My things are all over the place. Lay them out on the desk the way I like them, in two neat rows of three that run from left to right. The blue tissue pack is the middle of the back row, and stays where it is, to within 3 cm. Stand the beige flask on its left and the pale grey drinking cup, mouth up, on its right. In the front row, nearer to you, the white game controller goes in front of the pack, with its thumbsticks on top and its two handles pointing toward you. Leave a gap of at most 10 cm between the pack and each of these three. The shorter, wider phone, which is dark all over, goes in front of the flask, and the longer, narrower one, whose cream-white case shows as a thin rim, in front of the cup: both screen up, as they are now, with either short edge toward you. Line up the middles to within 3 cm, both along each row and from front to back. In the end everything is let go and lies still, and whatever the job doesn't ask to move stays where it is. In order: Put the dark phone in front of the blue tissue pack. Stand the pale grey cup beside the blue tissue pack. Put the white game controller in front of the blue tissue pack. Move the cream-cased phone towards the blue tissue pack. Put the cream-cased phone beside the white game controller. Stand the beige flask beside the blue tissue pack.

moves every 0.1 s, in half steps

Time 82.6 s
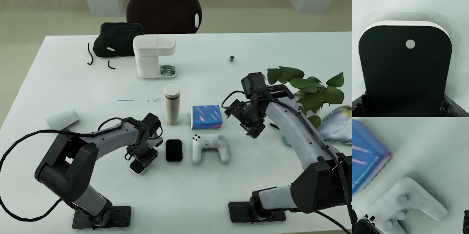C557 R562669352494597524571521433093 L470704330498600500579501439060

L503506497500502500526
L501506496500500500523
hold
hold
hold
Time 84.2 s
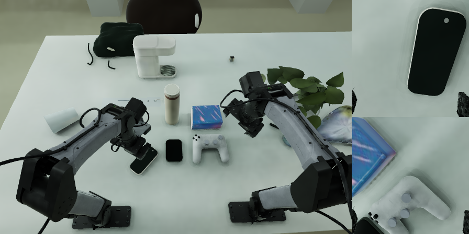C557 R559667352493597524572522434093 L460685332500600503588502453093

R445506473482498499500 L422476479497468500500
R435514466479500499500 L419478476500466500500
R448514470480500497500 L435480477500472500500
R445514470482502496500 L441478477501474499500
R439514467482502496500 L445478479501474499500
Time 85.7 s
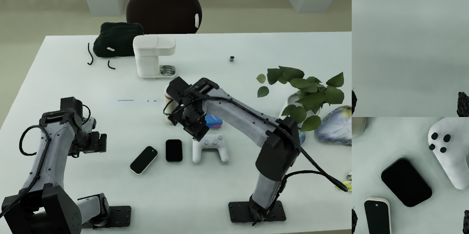C557 R509672345491599508579512440093 L423677328496599511599502515093

R435522460486506486500 L442450490513470504500
R436524459486506486500 L442454484513470504500
R438524458486506486500 L442458479510470504500
R441528455487506484500 L443458477511470506500
R441530452487506484500 L443458477511470506500
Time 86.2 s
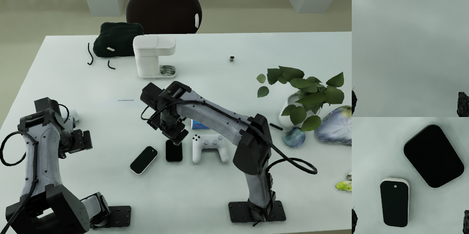C557 R491673341491599506579511440093 L411673326491599514593503536093

R443532449489506483500 L445458476511470506500
R443536449489506483500 L449458477510472507500
R448540448489506483500 L455460480510476507500
R453542451490506484500 L462462482510480507500
R473540459492506483500 L469466483508484506500
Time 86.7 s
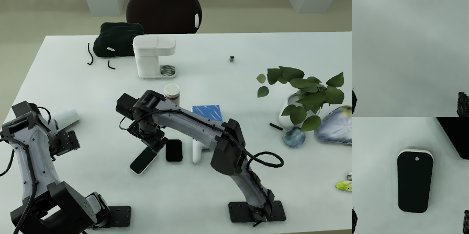C557 R476677336490599504579511440093 L402670322487598516586503550093

R486544463490506482500 L475468486507486507500
R496546467490506482500 L477468489507488507500
R499548470492506480500 L477468489507490507500
R503548469492504480500 L477468489507490507500
R503542472493502482500 L480470492507490507500
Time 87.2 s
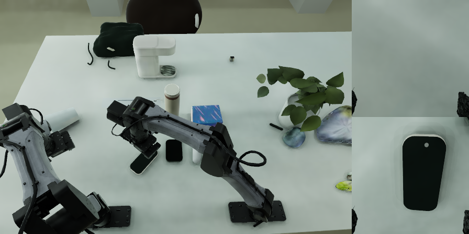C557 R469682333492600503579509439093 L398669320485598516582503557093

R510536473493502482500 L484472493507494507500
R514530477494502483500 L487478499506496506500
R520526480494502483500 L487484501506498506500
R523524480494502483500 L489488506506498506500
R523524480494502483500 L489494506504500504500
R523524480494502483500 L489494506
R523524480494502483500 L489494506
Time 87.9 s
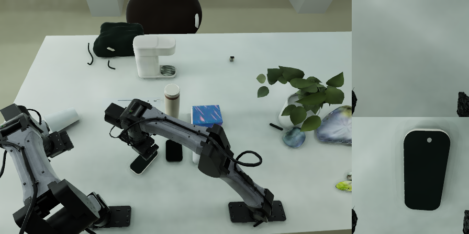C557 R467683332492600503578508438093 L397668320485598516581503558093

R523524480494502483500 L490494504
R524524482494502483500 L490494504
R523524480494502483500 L492494503
R523524480494500483500 L492494503
R523524480494500483500 L493494501
R523524480494500483500 L493494501
R523524480494500483500 L493494501
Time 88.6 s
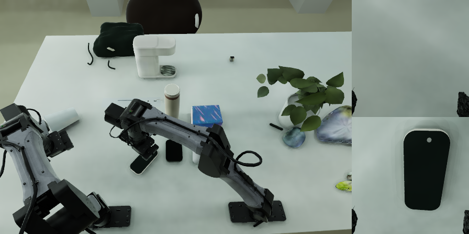C557 R467683332492600503578508438093 L397668320484597516581503558093

R523524480494500483500 L493494501
R520522483493500484500 L493494501
R517516489494502489500 L493494501
R510506496497502494500 L494494503
R507500499 L497494503
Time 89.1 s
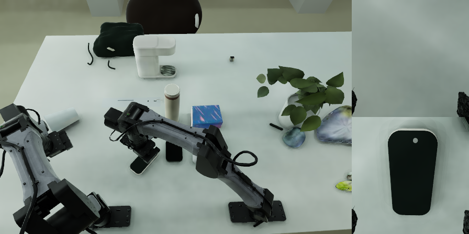C557 R469687330499600500579501438093 L396668320484597517581504559093

R506498500 L497496503
R506498500 L499496501
R506498500 L499496501
R506498500 L499496501
R506498500 L499496501
R506498500 L499496501
R504498499 L499496501
R504498499 L499496501
L499496501
L499496501
L499496501
L499496501
L499496501
L499496501
L499496501
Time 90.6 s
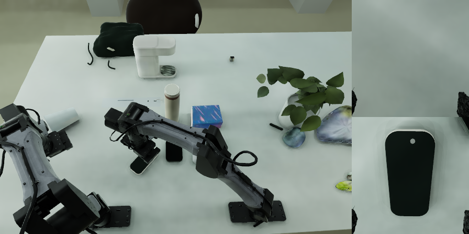C557 R470687329499600500578500438093 L396668320483597517581504558093

L499496501
R500496500
R500496500
R500494500
R499494501
